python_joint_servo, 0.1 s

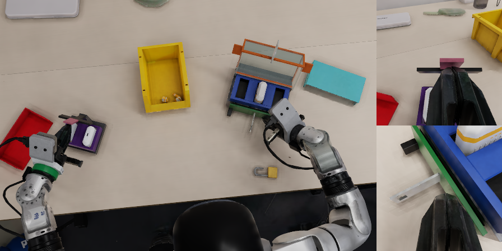R joints -18 -55 4 -3 37 37 31, 314 -213 32, 63 44 -65, 55 -83 -2, 0. L joints -14 59 12 8 -47 17 -36, 354 270 128, 87 -42 -28, -44 -90 -2, 0. Camera 92 33 930, 26 -5 -96, -18 -98 0
right.servo_j([-0.309, -0.968, 0.071, -0.050, 0.641, 0.650, 0.542])
right.gripper.move(0.000)
left.servo_j([-0.244, 1.036, 0.201, 0.133, -0.816, 0.301, -0.629])
left.gripper.move(0.000)

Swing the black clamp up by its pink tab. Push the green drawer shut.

right.servo_j([-0.336, -0.969, 0.082, -0.021, 0.622, 0.637, 0.542])
left.servo_j([-0.357, 1.038, 0.146, 0.150, -0.819, 0.365, -0.588])
